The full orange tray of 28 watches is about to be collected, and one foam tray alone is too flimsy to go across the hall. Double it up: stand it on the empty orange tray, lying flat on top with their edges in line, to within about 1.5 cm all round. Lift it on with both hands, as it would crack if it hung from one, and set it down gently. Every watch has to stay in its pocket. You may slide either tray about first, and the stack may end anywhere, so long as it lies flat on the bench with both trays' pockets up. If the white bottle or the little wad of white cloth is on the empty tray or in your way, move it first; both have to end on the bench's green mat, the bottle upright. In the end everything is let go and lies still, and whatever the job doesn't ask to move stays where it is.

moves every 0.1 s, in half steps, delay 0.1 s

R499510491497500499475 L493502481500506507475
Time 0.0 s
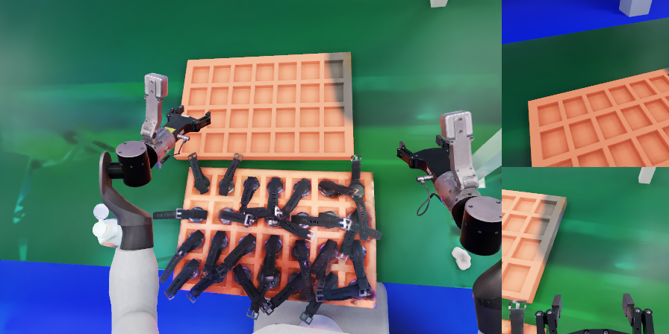C568 R562697326491558581599500511071e580689200 L428700360526560576595500468071e407682231

R495520482494502499475 L484504463501514513475
R493536467490502499482 L471508433502524522482
R489544460488502500495 L460512411502532529495
R488556448484502501500 L453516397501536535500
R485564439481504500500e500492455 L449518390500538538500
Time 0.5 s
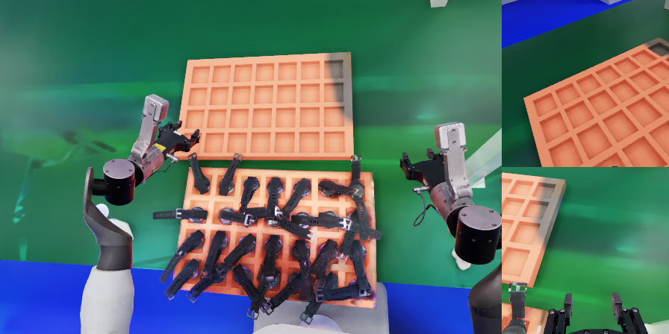C568 R560705319492564576600500510046e578689195 L421702343531563571583518448047e395674218

R485564431480504498500e500490452 L451522386500538538500
R485560429482502497500 L452524384499538539500
R484552427483502499500 L458532378499538539500
R483548425481504500500 L459534377499538536500
R484540427481504500500 L466542375498536534500
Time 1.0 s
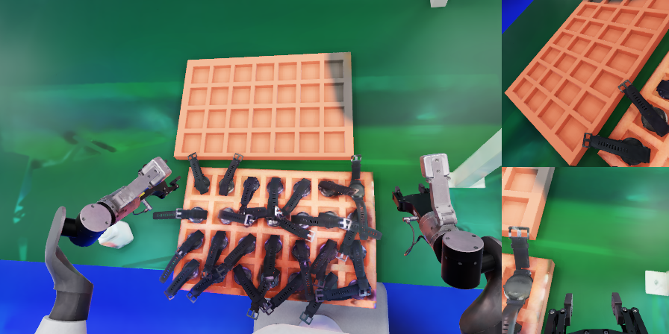C568 R557719301496576565600500506046e576687184 L411707315531572562550543425047e385658195

R485534429483504499500e495484458 L467544381499534532500
R488526436486502500500e504484465 L476546387498530527500
R490522443487500499500 L478546395500526526500
R492516458490502499500 L486536419500520519500
R492512469493502500500 L491526442499514513500
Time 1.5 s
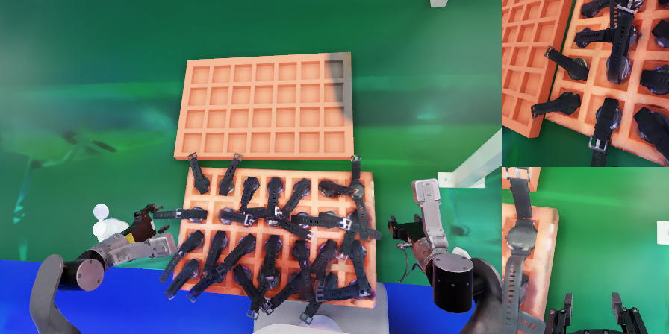C568 R554726287497583556600501504046e574684176 L404717289528579555517552416047e388650177

R496504486e510494494 L494512473499506506500
R498502494e516496499 L499504491
hold
hold
hold
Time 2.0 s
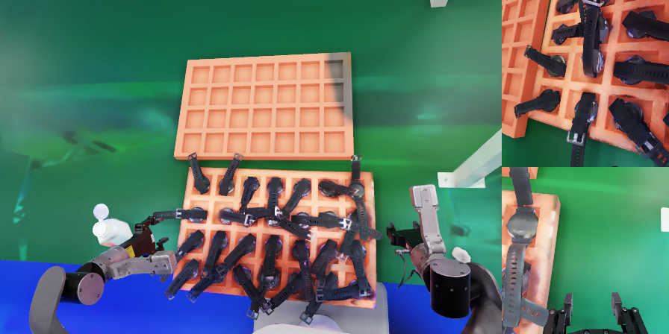C568 R554726285498584554600501503046e575682173 L404719286527580553513552416047e391649173

hold
R502508485 L503516501513506506460
R501518468 L505532504525512510460
R501518471 L507530496514506503465
R497516473e533476484 L506528498508504502484
R494512475e536476486 L505526508512506504500
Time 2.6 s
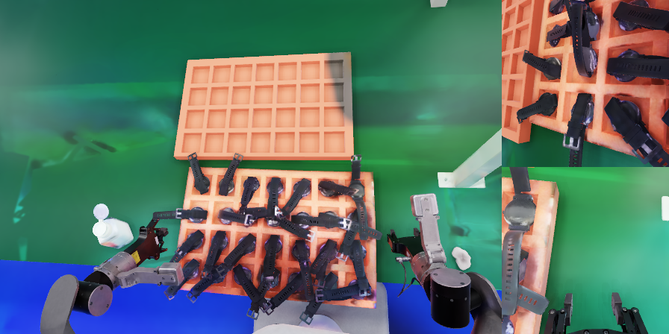C568 R554729281498584555600501503046e577679170 L404723287527574561506562422001e393650171

R496514472 L508530505511504502500
R493512478 L505522504508502502500
R495508484 L507518503506502501500
R494506487e521488496 L505514504504502502500
R495504489e525486498 L505514504504502502500
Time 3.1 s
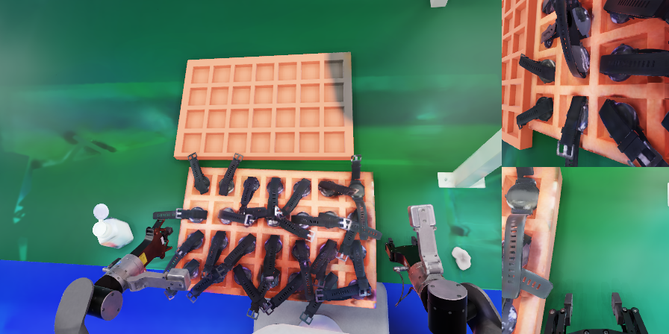C568 R553731276498584555600501503046e582675167 L406728288527570566502569427000e394653171

R495504489 L503514505504502502500
R494504487 L505516504504502502500
R495504489 L504512502
R498504494 L503508501
Re511494502
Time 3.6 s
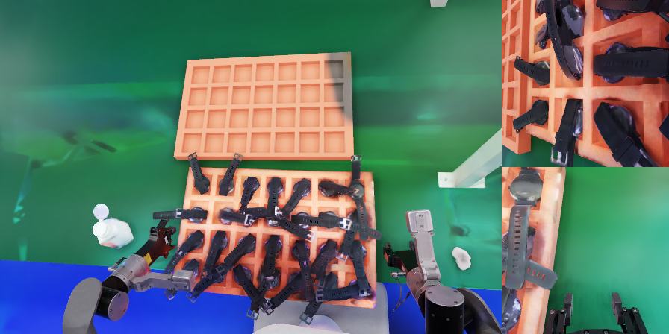C568 R551732274497584555600501503046e585673166 L407731289527568568500571429000e395654171

Re511496502
hold
hold
hold
hold
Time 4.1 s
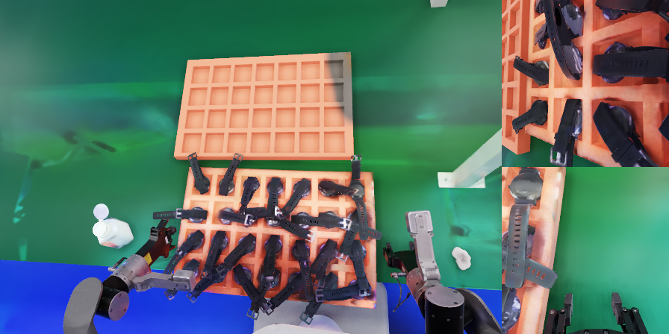C568 R552732274498584555600500504046e586674167 L407731289527568568500571429000e394654172

R487502501 L505502504499504498500
R473504503 L512504507498508497500
R469506503 L510506505
R473506503e501510513 L508506502
R478508500501498502500e509504513 L512504500
R481510500 L513502499
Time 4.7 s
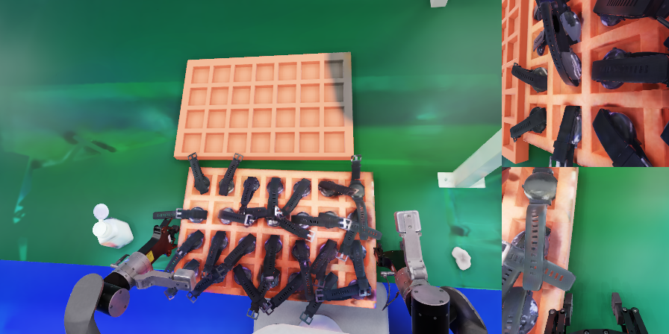C568 R546733274497584555600501503046e584676169 L409732290530568566498570429000e393655174

R479508497498496504500 L524498497501502497500
R468504494498496508500 L531498497500504496500
R461500494498496511500 L543494496500508493500
R451498493499494513500 L553490497502510492500
R446494494500494514500e506504510 L560488497501512490500
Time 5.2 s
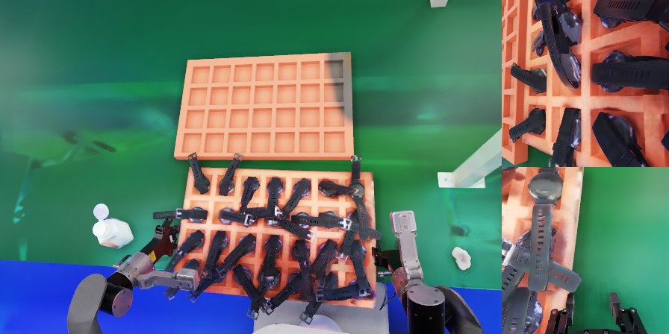C568 R545734275498584555600500504041e584676170 L409733290529569567498570429000e394655173

R442490494499494517500e508502509 L565484499502512489500
R439484501501492516505 L559478503504512488500
R433476507502492518506 L552472507506512487500
R420470508503490519505e492514517 L541466512507510488500
R417466510504490521505 L533462515508510490500
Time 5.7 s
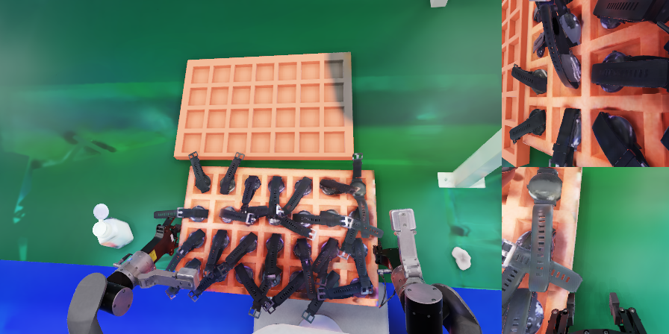C568 R545733276500583556600498503040e585677171 L410732291529568567499570429000e393655174

R429472505503490519505 L546470509507512488500
R435480499500490519505 L552478503505512490500
R439484494500492519505 L555482501504512491500
R439484494500492519505 L557482500504512491500
R438486492500492519505 L557482500504512491500
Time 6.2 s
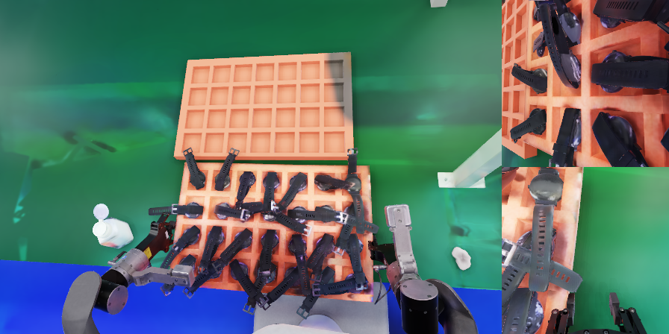C568 R543731278499582557600499504040e584679174 L407730293529567568499571430000e393655174

R440486491500492519505 L557482500504512488500
R440486491500492519505 L557480500504512488500
R440486491500492519505 L557480500504512488500
R432476498499490517505 L549470507505512490500
R424466503499490517505 L541462512504512491500
R423456516500492519505 L538454519504512491500
R424454522501492521505 L541452524505512490500
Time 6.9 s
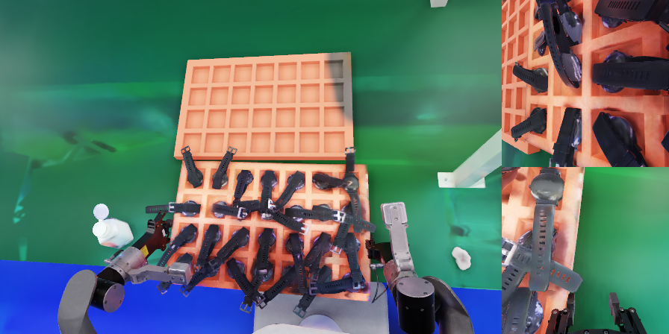C568 R541729279499583556600498505040e582681176 L405728294528568568499571430000e392655175

R431456532503490519505e490526547 L546450535505514490500
R434456537503490519505e496526557 L550452542505514490500
R435462551502488518505 L552458555506512491500
R433468559502488518505 L552464564504512491500
R438470577502490518505e477530590 L557468578504512491500
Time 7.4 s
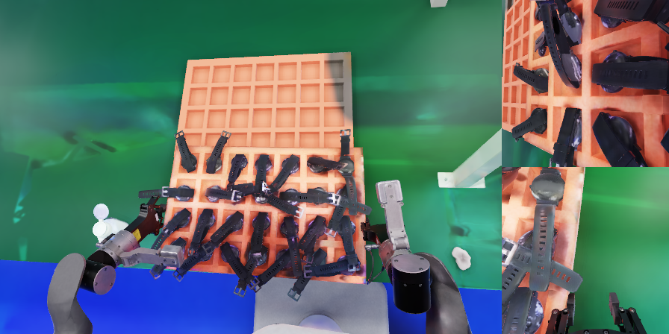C568 R539722290498582557600499505040e577687187 L403721304528567569499572430000e388655183

R437470587502490518505e486524604 L559470588504514491500
R438472601504488517505 L560476597504514491500
R433476604502488518505 L558478606504512491500
R431480608502488518505 L556482611504512491500
R427480613502488518505e506484622 L555482617505512490500
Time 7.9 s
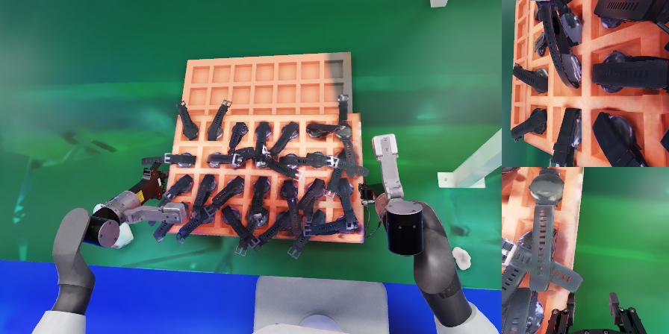C568 R539721317499582557600498505040e574690213 L404720330528567568499571430000e383659207

R427482613502488518505e517470624 L557480620506512491500
R432482612502486515505 L563478621508514490500
R431484608502486515505 L567478621507514488500
R430482606502488515505 L567478621507514488500
R426480597502488515505e496448595 L566478612508514490500
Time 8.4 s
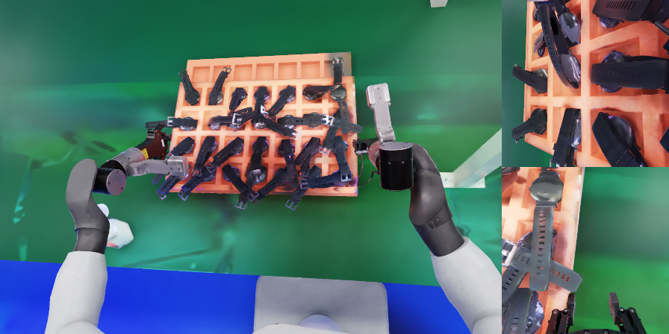C568 R539721343498582557600500505040e576684237 L403721356528567568499571430000e389665231

R424478589505488516505e496444588 L564478604508512490500
R426480578504486514505 L568478592508512490500
R430480568504488514505 L574476586508514490500
R425478553504488514505 L568476570508512490500
R421476540504488517505 L565476558508512490500
